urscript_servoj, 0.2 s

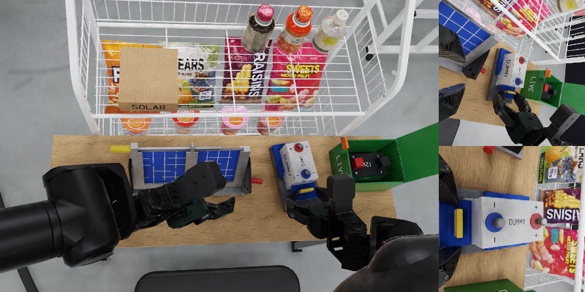R joints -24 -54 90 -114 -74 -3 -56, 317 -151 -65, 62 9 -78, 14 -99 0, 60. L joints 108 109 61 -133 54 15 4, 295 68 78, 27 -70 -67, -93 -36 1, 32. Camera 133 204 854, 31 -15 -94, -5 -99 14
servoj([-0.4134, -0.9340, 1.5743, -1.9869, -1.2864, -0.0451, -0.9820]) # right
rq_move(85) # right
servoj([1.8777, 1.8940, 1.0641, -2.3294, 0.9500, 0.2628, 0.0637]) # left
rq_move(164) # left

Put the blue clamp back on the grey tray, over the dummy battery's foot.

servoj([-0.4038, -0.9206, 1.5764, -1.9594, -1.2785, -0.0560, -0.9711]) # right
rq_move(119) # right
rq_move(163) # left
